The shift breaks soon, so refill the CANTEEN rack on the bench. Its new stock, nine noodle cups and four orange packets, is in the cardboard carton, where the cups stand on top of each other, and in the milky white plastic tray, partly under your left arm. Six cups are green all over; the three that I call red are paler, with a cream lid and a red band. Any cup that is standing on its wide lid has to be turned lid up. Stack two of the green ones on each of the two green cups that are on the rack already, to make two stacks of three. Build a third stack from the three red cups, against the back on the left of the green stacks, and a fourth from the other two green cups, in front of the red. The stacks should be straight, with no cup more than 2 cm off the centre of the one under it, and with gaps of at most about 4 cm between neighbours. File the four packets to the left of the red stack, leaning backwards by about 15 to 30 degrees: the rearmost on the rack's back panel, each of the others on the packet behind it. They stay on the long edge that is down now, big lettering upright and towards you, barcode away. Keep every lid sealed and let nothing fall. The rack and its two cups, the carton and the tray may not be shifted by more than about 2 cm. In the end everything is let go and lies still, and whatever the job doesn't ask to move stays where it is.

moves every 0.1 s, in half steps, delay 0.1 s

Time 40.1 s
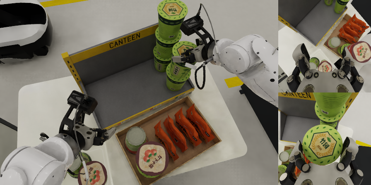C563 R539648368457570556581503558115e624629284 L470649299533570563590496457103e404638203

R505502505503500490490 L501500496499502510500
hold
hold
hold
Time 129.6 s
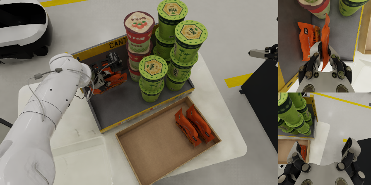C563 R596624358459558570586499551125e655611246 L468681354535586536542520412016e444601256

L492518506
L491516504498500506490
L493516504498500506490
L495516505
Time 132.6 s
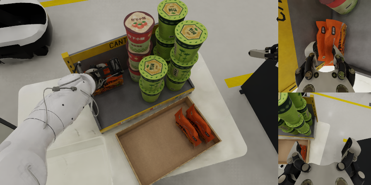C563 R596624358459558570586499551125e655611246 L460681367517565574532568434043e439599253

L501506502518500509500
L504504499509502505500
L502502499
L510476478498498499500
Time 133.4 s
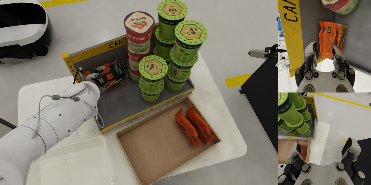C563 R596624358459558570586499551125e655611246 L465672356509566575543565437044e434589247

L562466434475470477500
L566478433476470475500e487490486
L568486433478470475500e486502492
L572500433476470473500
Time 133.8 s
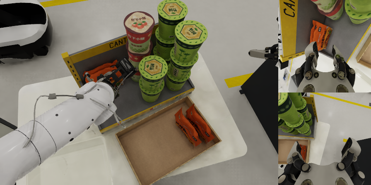C563 R596624358459558570586499551125e655611246 L476667343505577564568545442044e433584244

L577510430476472473500
L575516431476472475500
L579520430476472475500
L580522433476472475500
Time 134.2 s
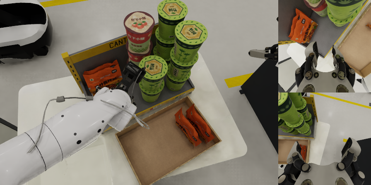C563 R596624358459558570586499551125e655611246 L490669329507586551587521454044e433587245

L580526433476472475500e502544521
L581528437476472475500e504554524
L586532436474472472500
L584530444474472474500
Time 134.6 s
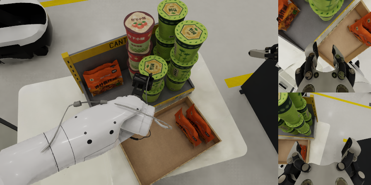C563 R596624358459558570586499551125e655611246 L505674317513592538597497474044e435595250

L584530448474470474500
L584528459473468476500
L584526465471470478500
L587524478469470477500e557516526
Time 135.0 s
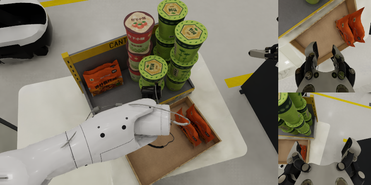C563 R596624358459558570586499551125e655611246 L522680307521595523598478500044e441604255

L584524490468468479500
L575522506471468486500
L575524512469468485500e579506521
L568522518471472486500
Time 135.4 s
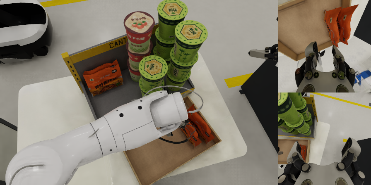C563 R596624358459558570586499551125e655611246 L537684306531595508592468525044e453607259

L556520523474476489500
L543516518479482492500
L534512513485486494500e551500503
L514508510492492498500e529494502
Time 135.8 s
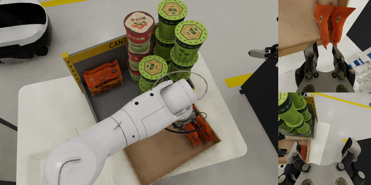C563 R596624358459558570586499551125e655611246 L549687309539592496583467546044e466610261

L500504506
hold
hold
hold
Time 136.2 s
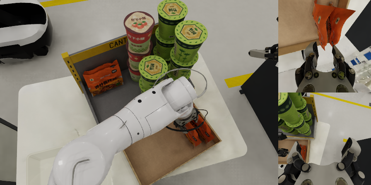C563 R596624358459558570586499551125e655611246 L549688310538592496583468547044e469610261

L501520502
L503538505
L502548501
L501542498e516506500
L501528498e515494500
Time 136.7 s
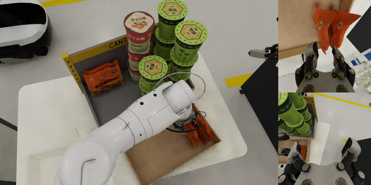C563 R596624358459558570586499551125e655611246 L550695310539592495582468547044e470612262

L488518499
L485512496
L486510492
L491508494
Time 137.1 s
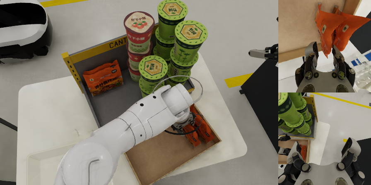C563 R596624358459558570586499551125e655611246 L548698310538593496583468546044e471612262

L493510494e500486500
L492514492e502484501
L487514494
L491510494
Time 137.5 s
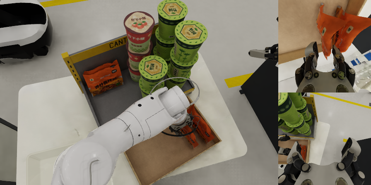C563 R596624358459558570586499551125e655611246 L547700309538592496583468547044e470610261

L495506496
L498502499
L501502498
hold
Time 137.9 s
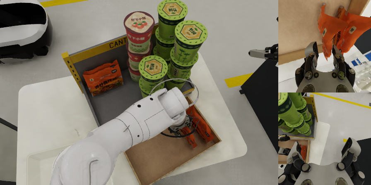C563 R596624358459558570586499551125e655611246 L546700308538593496583468546044e469610261

L501502498500502500460
L501502498500502500460
L498500499500500500470
L500500500500500500483
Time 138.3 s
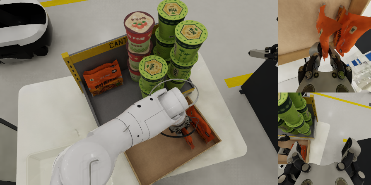C563 R596624358459558570586499551125e655611246 L546701308538592496583468546018e469610261

L500500500500500500484
L500500500500500500485
L500500500500500500485
L498484499
L497466497
L498430491
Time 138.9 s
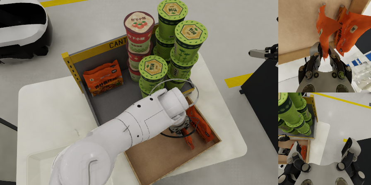C563 R596624358459558570586499551125e655611246 L545699307537593495583469546016e468608261

L502404486
L505384483
L503378480e483410479
L488410492502478499490e471428478
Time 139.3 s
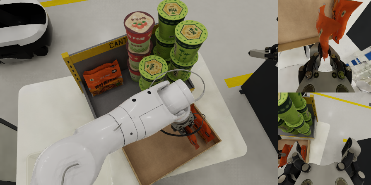C563 R596624358459558570586499551125e655611246 L546678303538592495583469547016e462597259

L470446504502456501490
L444476510498450501490
L436482516498454499490
L416494527500452500490e463450469
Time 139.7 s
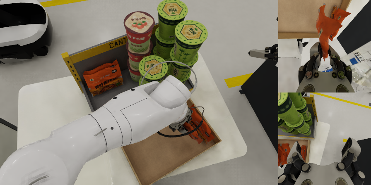C563 R596624358459558570586499551125e655611246 L536670306538592507562469572016e455586254

L407502529500454500490e465454470
L395508534499456504490
L394510538498454501490
L398512539498456501490
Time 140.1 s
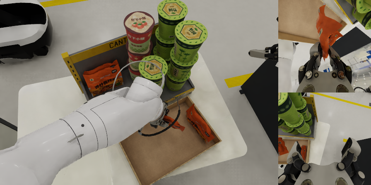C563 R596624358459558570586499551125e655611246 L517671313534592519535469589016e446581250

L396516540498458501490
L399516545498458501490e457522490
L397516551498456501490e458532495
L406518555496456499490
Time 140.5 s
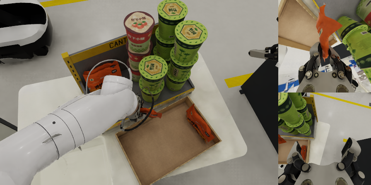C563 R596624358459558570586499551125e655611246 L496675322525593526506472596016e440583248

L408518558494458500490
L413516568493456502490
L421514578493454502490e501566525
L442512575496460501490e500588529
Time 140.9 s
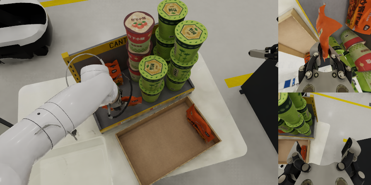C563 R596624358459558570586499551125e655611246 L477678335514595528477476594016e438591250

L458510570497464495490
L473506555497474495490
L483504541499482498490
L492502521501490498490
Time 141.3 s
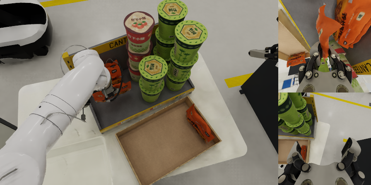C563 R596624358459558570586499551125e655611246 L470680346510595528459478588016e441603254

L500500508e499516502
Le496510499
hold
hold
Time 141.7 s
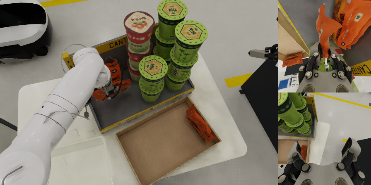C563 R596624358459558570586499551125e655611246 L471680347510595529458478588016e442606255

hold
hold
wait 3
L496508507503498503490
L491514512505496504490
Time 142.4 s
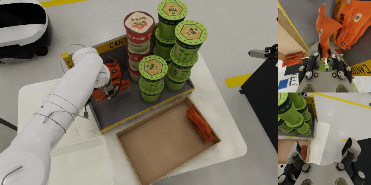C563 R596624358459558570586499551125e655611246 L470680348510595530457477587016e442606255

L494516509
L498516506e499536502
L500516506499500502490e499542502
L507518504
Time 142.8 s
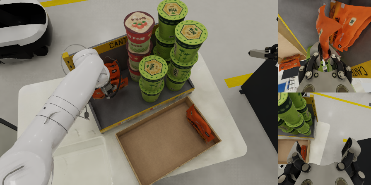C563 R596624358459558570586499551125e655611246 L468683350507595531456475586016e442610256

L501516504
L501516504502500501490
L501516504e502526501
L502510501e502524501
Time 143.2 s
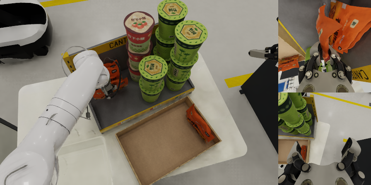C563 R596624358459558570586499551125e655611246 L467685351506594532456473586016e442613256

L507506498
hold
hold
hold
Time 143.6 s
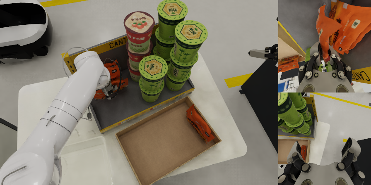C563 R596624358459558570586499551125e655611246 L468686351507594532456474586016e442616256

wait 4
L500500500500500500530
L500500500500498500530
L500500500500498500523
L502500501500500500506
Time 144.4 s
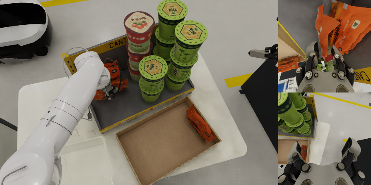C563 R596624358459558570586499551125e655611246 L468686351507594532455474586043e442616256

hold
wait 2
L495498509506502502500
L491494518511502505500
L484488529518502509500
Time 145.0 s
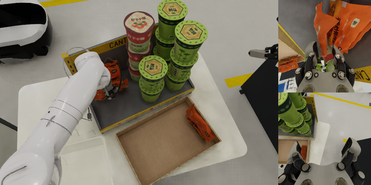C563 R596624358459558570586499551125e655611246 L467686353506593536456470585044e441616256

L481484538526504511500
L481486530529504514500
L487490519531502517500
L494494515531502517500e469516483
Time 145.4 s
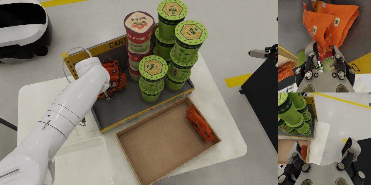C563 R596624358459558570586499551125e655611246 L463682360497584555461449576044e437616254

L496496515531502517500e475522485
L499502510527500514500
L501502504525502513500
L499504504518502511500
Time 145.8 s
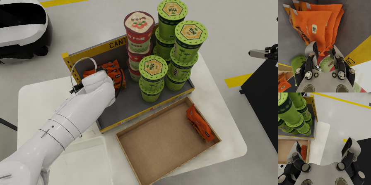C563 R596624358459558570586499551125e655611246 L462681363489569572468429563044e433618251

L496506505512502508500
L503494497507500504500
L507486483
L528458458498506499500
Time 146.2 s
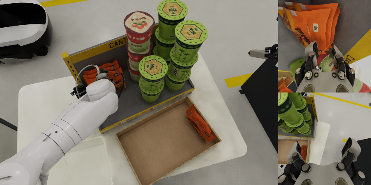C563 R596624358459558570586499551125e655611246 L463680362487565575471425559044e430618249

L544434435498510499500
L574444427497524503500e464488474
L593466424496534505500e473500478
L603490424493538504500
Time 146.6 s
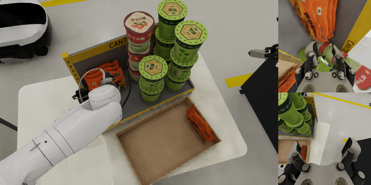C563 R596624358459558570586499551125e655611246 L475671348496567575482426565044e425615246

L604500429492540506500
L602504439494540507500
L601510440492540508500
L603516443492542508500e519514513
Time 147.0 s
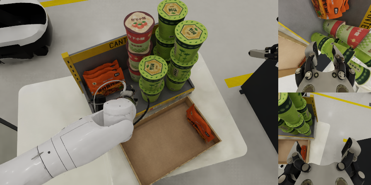C563 R596624358459558570586499551125e655611246 L496672335513571569505430571044e425615246

L604518445492542506500e522520516
L605524448490542506500
L607524450490542508500
L600526459492542508500
